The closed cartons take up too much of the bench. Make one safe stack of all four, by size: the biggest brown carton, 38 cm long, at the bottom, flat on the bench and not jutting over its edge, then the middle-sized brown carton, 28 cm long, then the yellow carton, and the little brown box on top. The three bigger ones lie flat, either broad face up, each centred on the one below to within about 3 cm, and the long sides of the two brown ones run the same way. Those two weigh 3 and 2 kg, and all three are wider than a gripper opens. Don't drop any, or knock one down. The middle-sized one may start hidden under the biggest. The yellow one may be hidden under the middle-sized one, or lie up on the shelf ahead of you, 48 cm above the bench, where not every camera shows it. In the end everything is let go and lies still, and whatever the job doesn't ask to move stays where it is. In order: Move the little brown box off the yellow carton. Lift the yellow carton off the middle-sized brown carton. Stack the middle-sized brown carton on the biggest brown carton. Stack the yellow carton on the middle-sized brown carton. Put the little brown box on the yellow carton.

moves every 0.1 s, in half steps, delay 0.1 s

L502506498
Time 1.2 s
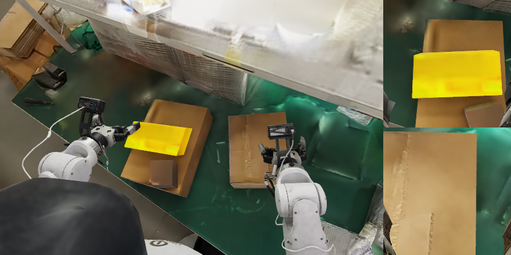C561 R517699330501554584600500499121e516693207 L395659347522561576596500473121e337671253

L505510493500498500500
L509524484498496500500e476482492
L516536477496494501500e470478489
L518552466494494503500
L525560461494492501500
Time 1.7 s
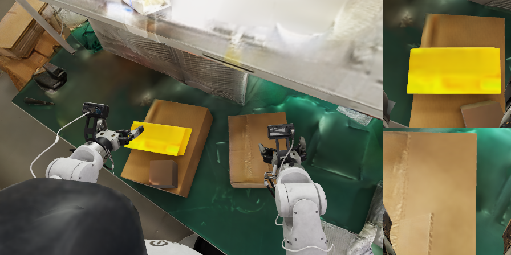C561 R517699330501554584600500499121e516693207 L397665343518561577597500478121e334670251

L521544470494496499500
L523544469494496499500e492496491
L522552465496492499500e498502488
L525560461494494501500
L527562458494492501500
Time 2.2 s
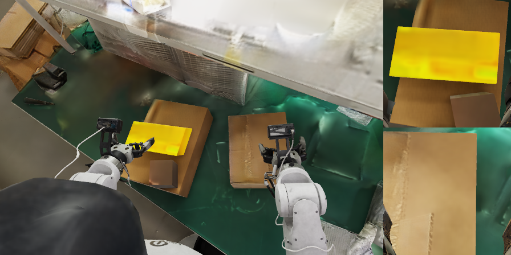C561 R517699330501554584600500499121e516693207 L402678335513564576599499485121e336672246

L527562458494490499500
L531562458492494500500e545542457
L526556463492494500500e551546448
L522552465491494498500
L517544472494494499500
